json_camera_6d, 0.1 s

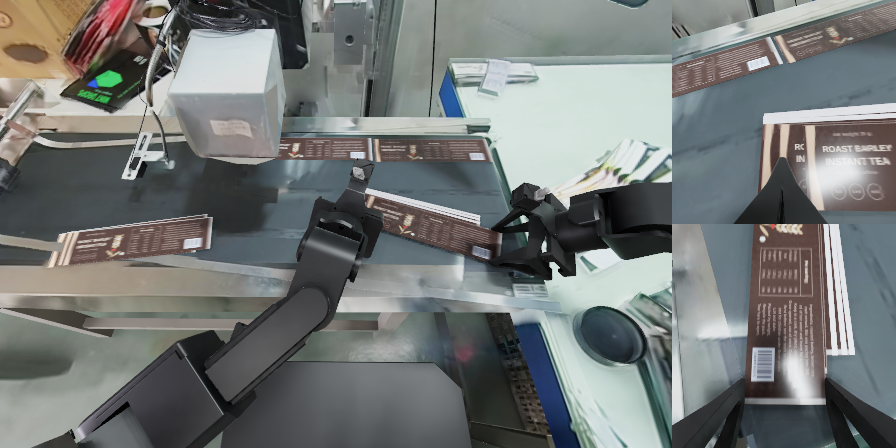R 261 34 479, -54 24 80, 32 -82 47, 60. L 31 -28 513, 22 -40 89, 94 34 -8, 0. Base. Camera 445, 0 -50 -86
{"right": {"position": [0.261, 0.034, 0.479], "rotation": [-0.777, -0.511, -0.367, 0.321, -0.824, 0.466], "gripper": 0.060}, "left": {"position": [0.031, -0.028, 0.513], "rotation": [0.267, -0.854, -0.447, 0.937, 0.337, -0.085], "gripper": 0.000}, "base": [0.000, 0.000, 0.000]}

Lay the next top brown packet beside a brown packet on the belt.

{"right": {"position": [0.265, 0.032, 0.476], "rotation": [-0.777, -0.510, -0.368, 0.322, -0.825, 0.465], "gripper": 0.055}, "left": {"position": [0.031, -0.028, 0.513], "rotation": [0.266, -0.854, -0.447, 0.938, 0.336, -0.085], "gripper": 0.000}, "base": [0.000, 0.000, 0.000]}
